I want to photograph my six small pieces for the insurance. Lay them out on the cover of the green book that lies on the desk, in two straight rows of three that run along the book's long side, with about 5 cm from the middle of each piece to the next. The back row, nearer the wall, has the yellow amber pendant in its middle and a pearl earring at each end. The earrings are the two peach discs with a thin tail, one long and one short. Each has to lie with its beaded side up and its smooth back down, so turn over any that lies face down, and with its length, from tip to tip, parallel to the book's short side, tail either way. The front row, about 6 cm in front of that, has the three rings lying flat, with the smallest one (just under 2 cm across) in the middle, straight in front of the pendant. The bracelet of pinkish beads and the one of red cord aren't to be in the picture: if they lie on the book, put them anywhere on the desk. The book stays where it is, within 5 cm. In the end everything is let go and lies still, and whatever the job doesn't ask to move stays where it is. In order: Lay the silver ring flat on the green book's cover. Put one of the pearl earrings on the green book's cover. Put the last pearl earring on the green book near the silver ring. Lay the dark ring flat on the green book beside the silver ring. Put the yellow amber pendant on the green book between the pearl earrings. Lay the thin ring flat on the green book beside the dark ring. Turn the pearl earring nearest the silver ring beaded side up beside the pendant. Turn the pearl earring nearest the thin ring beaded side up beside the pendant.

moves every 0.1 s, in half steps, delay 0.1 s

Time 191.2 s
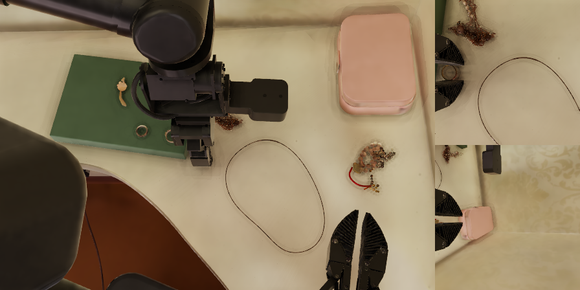C568 R528667293522527594597503476008e488612161 L476716335499600500494500400021e417610345

L501472506
L502490508
L498498505
L497498504
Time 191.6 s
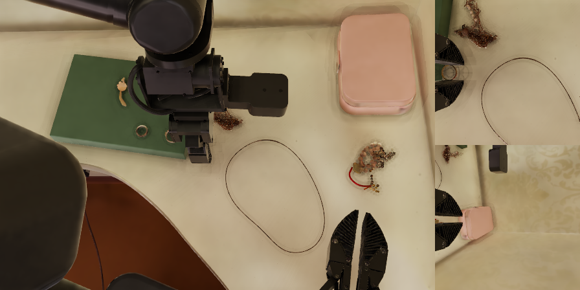C568 R528667293522527594597503476008e488612161 L477712335500600500494500400021e416608345

L497498504
L497498504
L499498503
L501498502
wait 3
L500482500
L500462500
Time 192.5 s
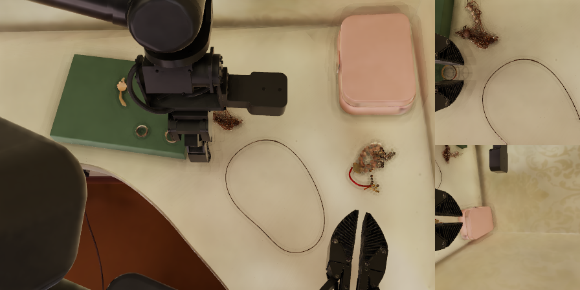C568 R528667293522527594597503476008e488612161 L476711335499600500494500400021e415607346

L477460511500494500490
L449470518500488500490
L450484517500490500490
L451492514499490498490e450476511
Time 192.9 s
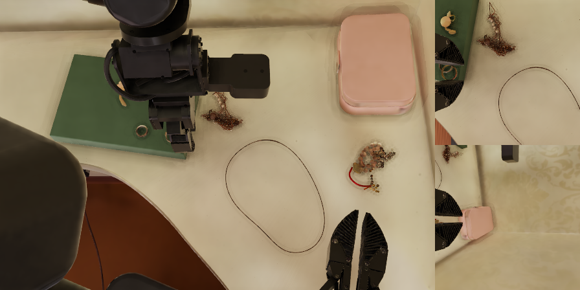C568 R528667293522527594597503476008e488612161 L470705337499600500500500400021e408604348

L441496515499488498490e440476509
L426500522501486502490
L458500509500490500490
L459504511500490500490
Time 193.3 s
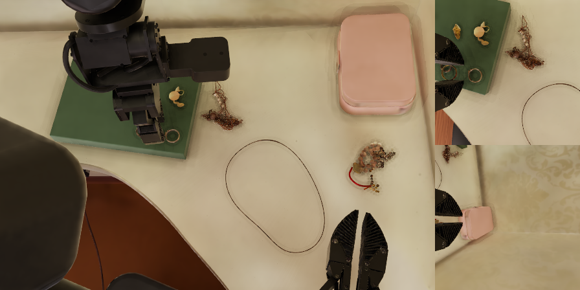C568 R528667293522527594597503476008e488612161 L458704340499600500508500400021e396601349

L451506512500490500490
L445506515500488500490
L459506506498490501490
L477506502
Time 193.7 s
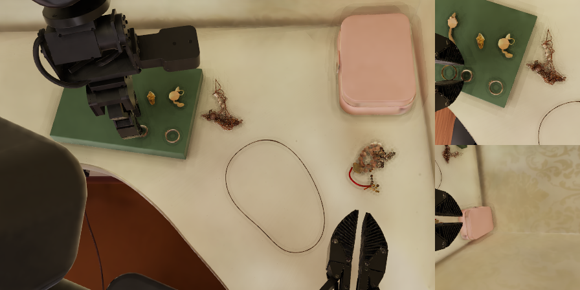C568 R528667293522527594597503476008e488612161 L449704343499600500516500401021e387600348

L483510501
L481512502500496500490
L479512501
L484512499
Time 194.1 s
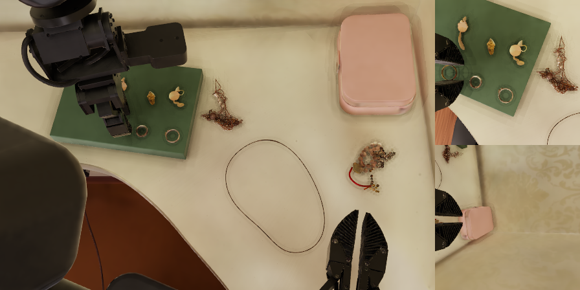C568 R528667293522527594597503476008e488612161 L445705345499600500518500402021e383601347

L487510500499496498490
L488510499
L492514497
L498516496
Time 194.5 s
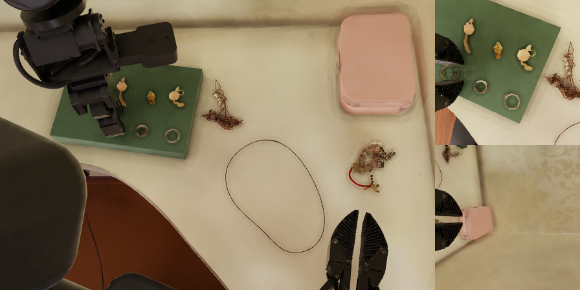C568 R528667293522527594597503476008e488612161 L442707345500600500520500402021e381601346

L498512496
L501506497498500501514
L501504497498500501513
L500504496500500500510
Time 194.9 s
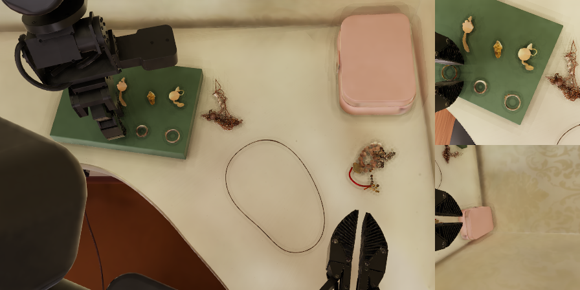C568 R528667293522527594597503476008e488612161 L442709345500600500520500402026e381602346

L498502496
L498502496
hold
hold
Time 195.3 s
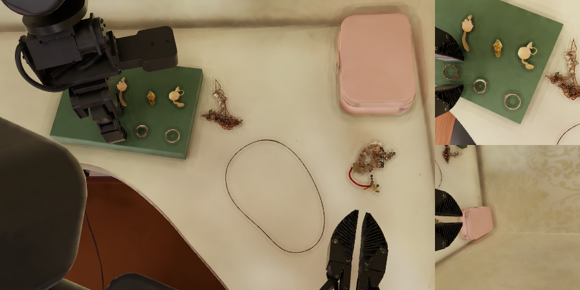C568 R528667293522527594597503476008e488612161 L442709345500600500520500402032e381602346

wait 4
L500488500
L500476500
L515478508501490497500
L527486516503480492500
L536490520507472486500
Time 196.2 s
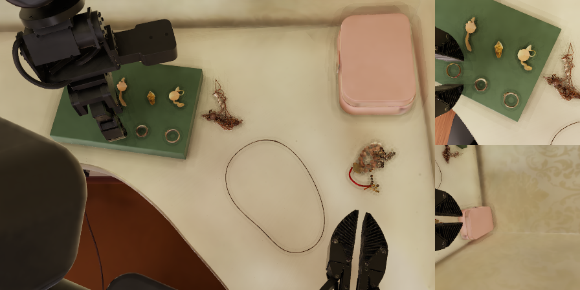C568 R528667293522527594597503476008e488612161 L443706345501600500525499403032e380601346

L538492519507468483500
L536494516507468481500
L536492516508468480500
L536492514509468482500
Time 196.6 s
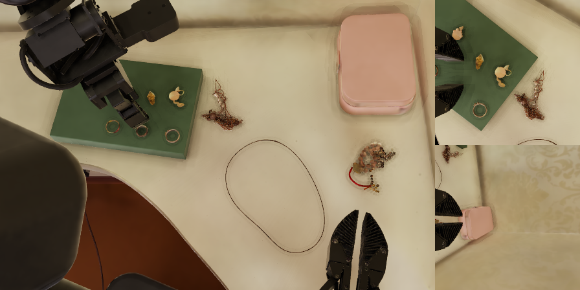C568 R528667293522527594597503476008e488612161 L452704350514599509550500413032e374603344

L534494510509470482500
L531496510512470483500
L528496509514470482500
L528496507514470482500e479538479
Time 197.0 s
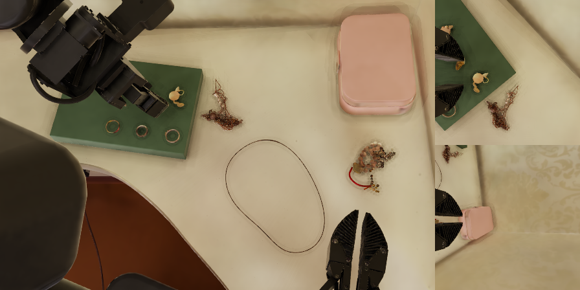C568 R528667293522527594597503476008e488612161 L458703354522595521567501425032e370607341

L523496507515470484500e485542478
L523498502517470485500
L521500501518472487500
L514502491507486492500
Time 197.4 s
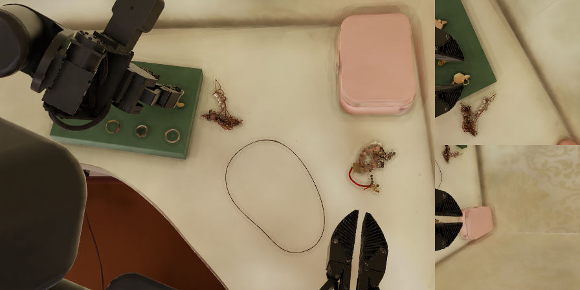C568 R528667293522527594597503476008e488612161 L463702357526588539582501443032e367615337

L510502493509484491500
L512498506519474489500
L512506492517472490500
L509506491518472491500
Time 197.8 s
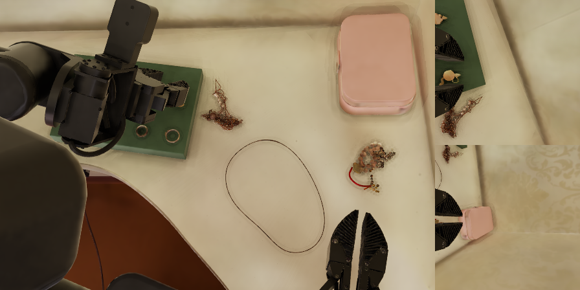C568 R528667293522527594597503476008e488612161 L465701358524581554591501458032e369622335

L507506492521472492500
L505508491521472492500
L502510490520472495500
L499510494522472496500e518598412
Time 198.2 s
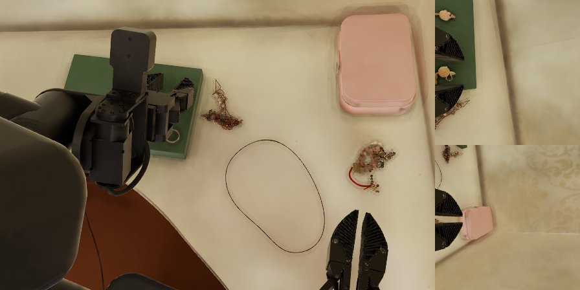C568 R528667293522527594597503476008e488612161 L466701359515569571598501478032e376634328

L501510493522474496500e502636337
L487520491517466499500
L482520495518464500500
L489516496521468501500
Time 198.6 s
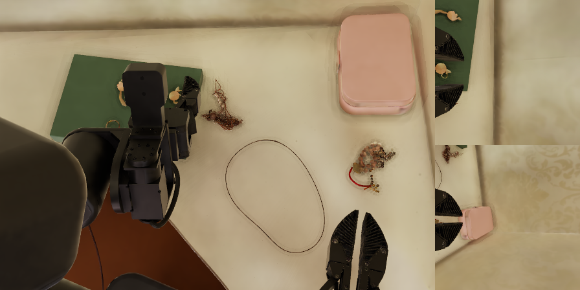C568 R528667293522527594597503476008e488612161 L466701359502553585600500498032e381655304

L491514495519472502500e558538404
L493512495514474502500e559526419
L494512496510482502500
L497508499508488503500
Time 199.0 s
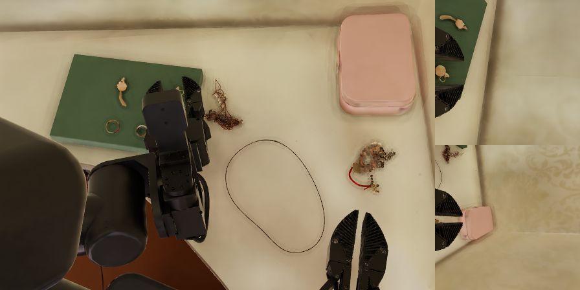C568 R528667293522527594597503476008e488612161 L465702358484540590598500517032e392662285

L496504502504492503500e519504475
Le510502480
L497504499
hold
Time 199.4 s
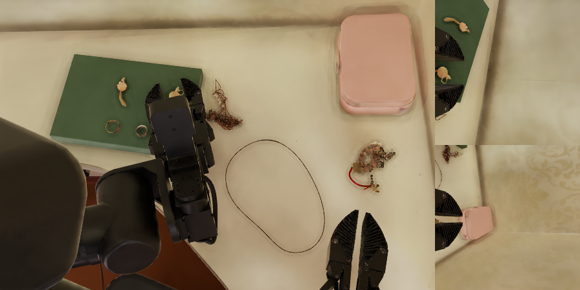C568 R528667293522527594597503476008e488612161 L465703358480538590598501521032e396663282

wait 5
L499506503
L499512503502500499500
L499510503e508502474
L499512503e510502469
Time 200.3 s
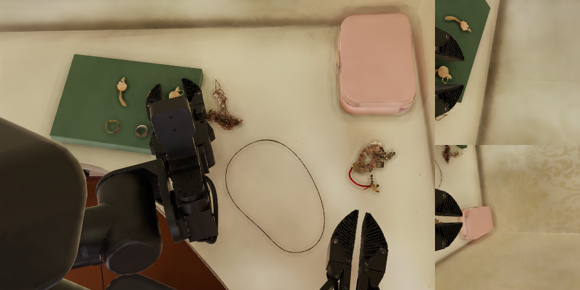C568 R528667293522527594597503476008e488612161 L465704359481537591598500520032e396663281

L495518498
L495512498
L499506498
L500506500
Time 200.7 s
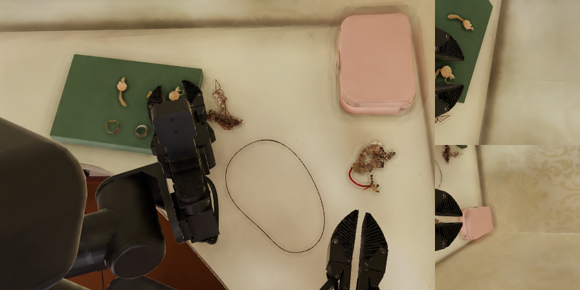C568 R528667293522527594597503476008e488612161 L465706359481538591598501521032e398663277

L500506500e504500480
L500504500e504500480
L496510495
L497508499
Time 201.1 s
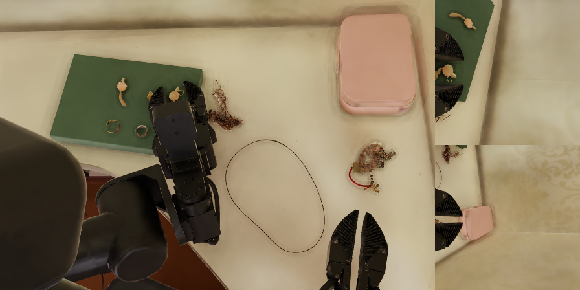C568 R528667293522527594597503476008e488612161 L465707359481537591598500521032e399663275

L496510497
L500500500
L500500500500500500500
hold
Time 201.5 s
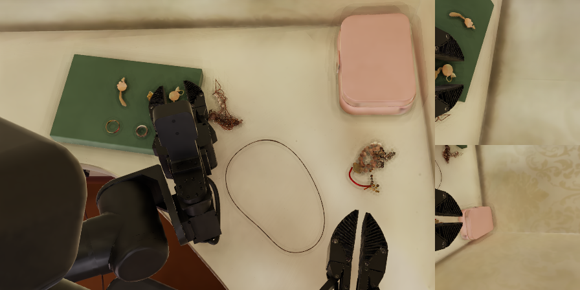C568 R528667293522527594597503476008e488612161 L465707359481537591598500521032e399663275

hold
L499502498500500500476
L499502498500500500476
L499502498500500500482
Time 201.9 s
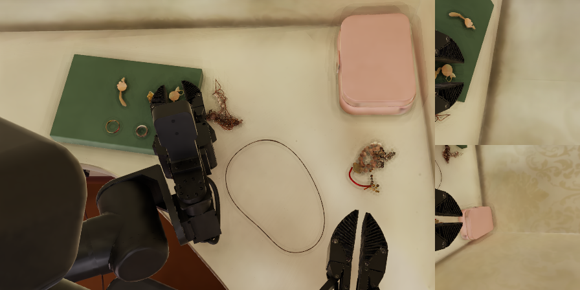C568 R528667293522527594597503476008e488612161 L465707359481537591598500521022e399663275

L499502498500500500492
L500502500500500500492
L500502500500500500492
L500482500
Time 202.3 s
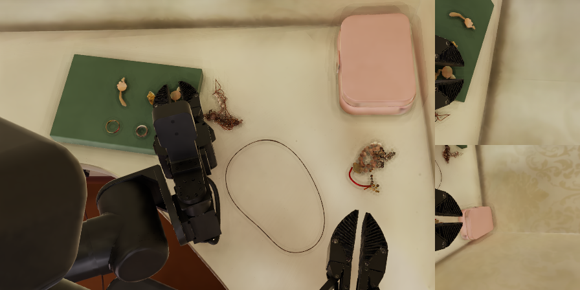C568 R528667293522527594597503476008e488612161 L465707359481537591598499521017e399663275

L500464500
L501470502
L501488502
hold
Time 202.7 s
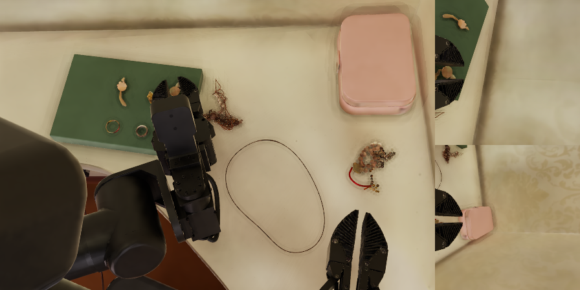C568 R528667293522527594597503476008e488612161 L466703359481537591598500521017e397663275

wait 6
L496486500501502488490
L489472501503504479490
L480470501503504459490
L476474500502506444490e436490464
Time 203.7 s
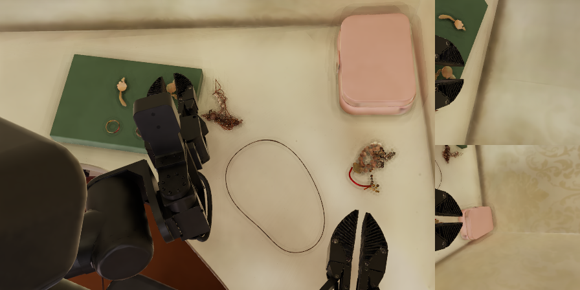C568 R528667293522527594597503476008e488612161 L464699359488538592597487519017e392663274

L467482500498506436490e426486462
L462490498492504433490
L461490501489504434490
L462490500486504434490
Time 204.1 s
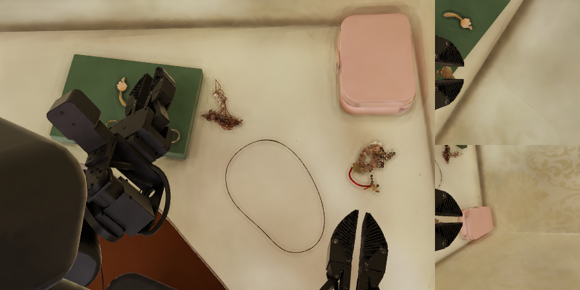C568 R528667293522527594597503476008e488612161 L459696359512541590581444515017e377660268

L463490502482504433490
L462492500476504436490
L463492502472502440490
L461492503468502442490e419446501
